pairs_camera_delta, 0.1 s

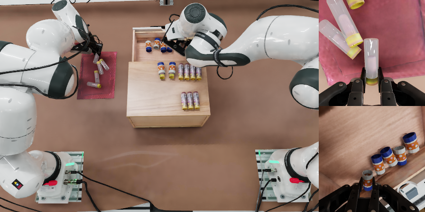R 106 -322 1051, -4 -2 100, -83 -55 -5, 28. L -348 -296 1186, 16 34 93, -96 -14 22, 21. Camera 1046, -3 -32 -95

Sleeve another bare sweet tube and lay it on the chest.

R: position x=+4 y=+4 z=-52 rotation rx=-0.5 ry=+0.5 rz=-0.1 grip=-28 | L: position x=-3 y=-11 z=-56 rotation rx=-0.3 ry=+1.8 rz=+2.4 grip=-21
